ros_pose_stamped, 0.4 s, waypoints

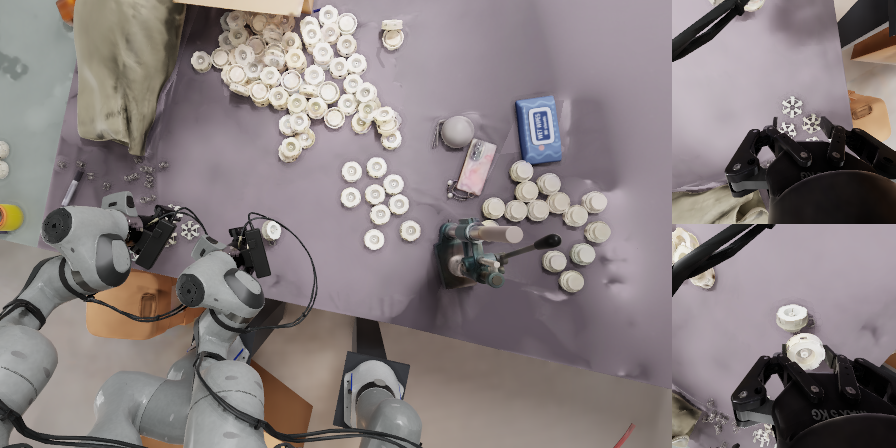R 357 198 76, 23 -1 -97, -90 -38 -21, 63. L 351 431 121, -3 -6 -100, -94 35 1, 76. Camera 469 -99 1025, 0 6 -100, 19 -98 -6
right_pose: {position: {x: 0.3574, y: 0.1980, z: 0.0763}, orientation: {x: -0.824, y: 0.555, z: -0.097, w: 0.059}}
right_gripper: {position: 0.0628}
left_pose: {position: {x: 0.3514, y: 0.4311, z: 0.1214}, orientation: {x: 0.570, y: -0.821, z: 0.015, w: 0.030}}
left_gripper: {position: 0.0761}

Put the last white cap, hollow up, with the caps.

right_pose: {position: {x: 0.3567, y: 0.1959, z: 0.1004}, orientation: {x: -0.823, y: 0.556, z: -0.100, w: 0.057}}
right_gripper: {position: 0.0233}
left_pose: {position: {x: 0.3514, y: 0.4310, z: 0.1213}, orientation: {x: 0.571, y: -0.821, z: 0.015, w: 0.031}}
